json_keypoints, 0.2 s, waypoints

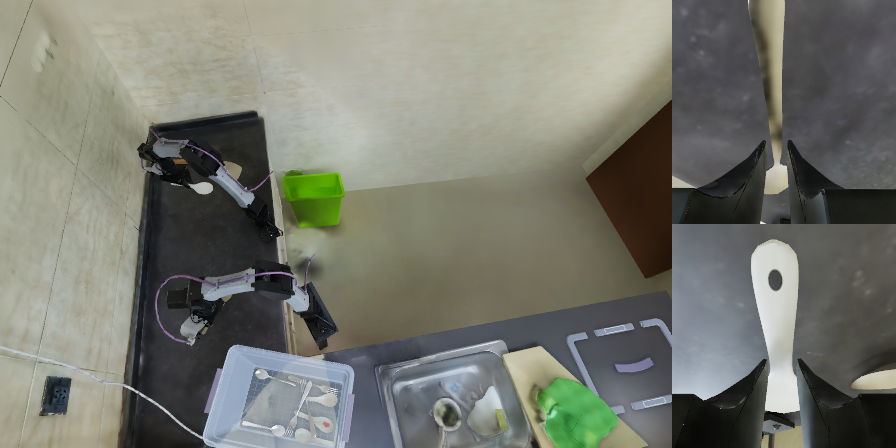R 220 -529 55, -2 2 -100, -65 -76 0, 21. L 300 76 91, 16 5 -99, 60 -80 6, 14. Camera 81 564 1363, -23 -40 -89, -87 49 0
{"right": {"points": [222.4, -530.8, 174.7, 233.8, -513.0, 54.8, 206.8, -544.3, 54.7]}, "left": {"points": [280.1, 71.0, 208.9, 310.2, 62.8, 91.8, 289.5, 90.2, 89.6]}}

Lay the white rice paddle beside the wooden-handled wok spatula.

{"right": {"points": [222.4, -551.3, 150.8, 226.8, -542.1, 30.8, 214.0, -557.5, 30.9]}, "left": {"points": [280.2, 62.4, 166.4, 296.6, 63.3, 47.1, 285.0, 79.6, 47.3]}}
